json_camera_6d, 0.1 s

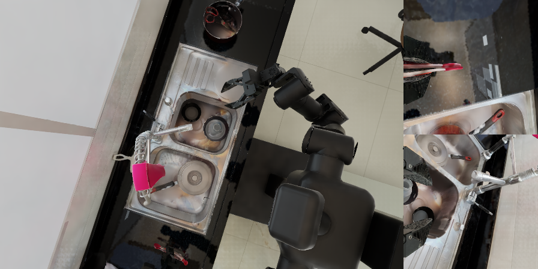R 93 -151 1112, -74 28 61, -21 -96 18, 57. L -169 555 1251, -22 -16 96, 46 -89 -5, 17. Camera 1532, 0 -5 -100
{"right": {"position": [0.093, -0.151, 1.112], "rotation": [-0.633, -0.004, -0.774, -0.211, -0.961, 0.178], "gripper": 0.057}, "left": {"position": [-0.169, 0.555, 1.251], "rotation": [-0.863, -0.429, -0.267, 0.457, -0.888, -0.050], "gripper": 0.017}}

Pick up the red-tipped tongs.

{"right": {"position": [0.110, -0.142, 1.079], "rotation": [-0.664, 0.130, -0.736, -0.457, -0.850, 0.263], "gripper": 0.056}, "left": {"position": [-0.164, 0.528, 1.241], "rotation": [-0.900, -0.336, -0.279, 0.378, -0.919, -0.110], "gripper": 0.000}}
